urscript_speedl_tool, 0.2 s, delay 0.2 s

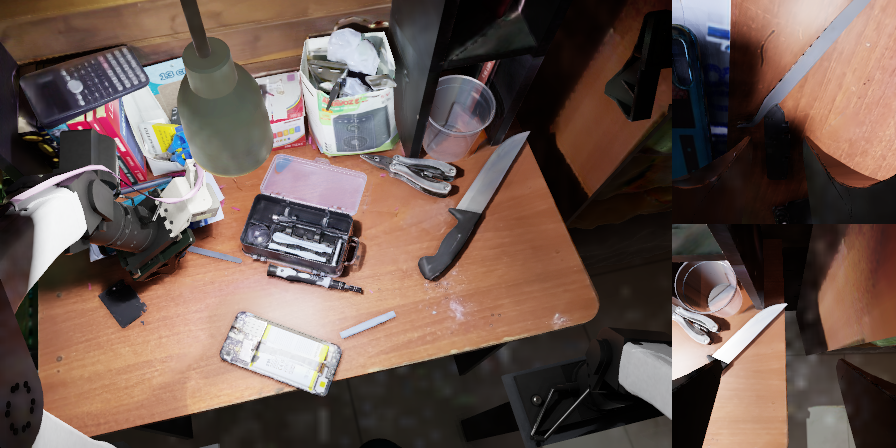R 341 462 383, -17 57 81, 98 1 19, 87. L -250 744 287, 39 90 20, 47 -1 -88, 38. Camera 762, 0 91 41, 100 0 0

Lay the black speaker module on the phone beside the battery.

speedl(in_tool([0.000, 0.000, 0.000, 0.00, 0.00, 0.00]), a=5) # right
rq_move(0) # right
speedl(in_tool([-0.001, -0.002, 0.004, -0.01, -0.01, -0.01]), a=5) # left
rq_move(238) # left
